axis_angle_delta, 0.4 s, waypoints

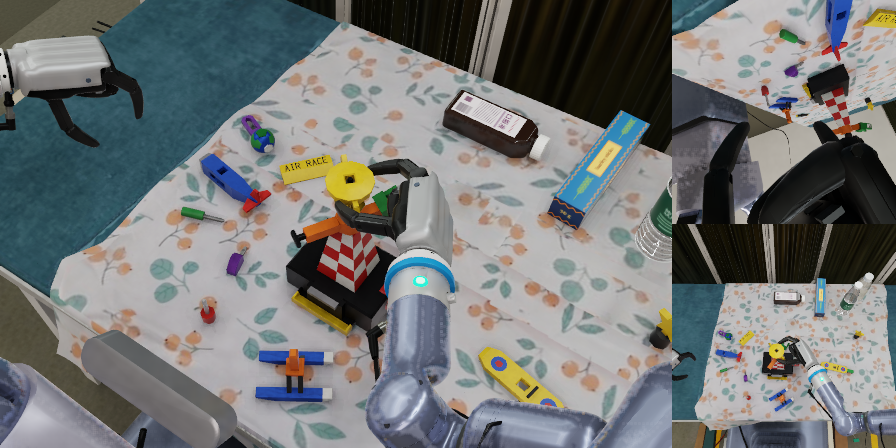R 415 -5 212, 3 100 -1, 100 -3 -3, 49, tips -36 62 130, -37 130 137, -33 84 80, -50 84 71, -68 90 65. L 363 327 165, -12 -73 -67, 89 -38 25, 56, tips 47 53 130, 50 128 138, 39 83 80, 54 84 68, 70 91 59. Camera 9 -247 822, 48 32 -82, 55 -83 0

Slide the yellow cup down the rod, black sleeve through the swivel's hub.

right position: 0.0 -0.1 -0.9; rotation: -0.13 0.99 0.05 1.0; gripper: 0.0; thumb: 0.0 0.0 0.0; index: 0.0 0.0 0.0; ring: 0.0 0.0 0.0
left position: 0.0 0.0 0.0; rotation: -0.20 -0.41 -0.89 0.1; gripper: 6.0; thumb: 0.0 0.1 0.0; index: 0.0 -0.1 0.0; middle: 0.0 0.0 0.0
